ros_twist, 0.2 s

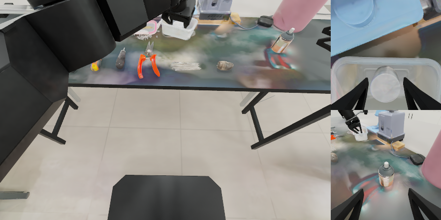R 636 -457 92, 59 73 -34, 78 -63 0, 69. L 778 -24 31, 33 -12 -94, -36 -93 0, 55. Base. Camera 219 24 363, 49 -1 -87, 1 -100 2

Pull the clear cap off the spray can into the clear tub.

right_twist: {linear: {x: 0.000, y: 0.000, z: 0.000}, angular: {x: 0.00, y: 0.00, z: 0.00}}
right_gripper: {position: 0.070}
left_twist: {linear: {x: 0.000, y: -0.009, z: 0.128}, angular: {x: 0.03, y: -0.06, z: -0.03}}
left_gripper: {position: 0.056}
cmd_vel: {linear: {x: 0.000, y: 0.000}, angular: {z: 0.00}}
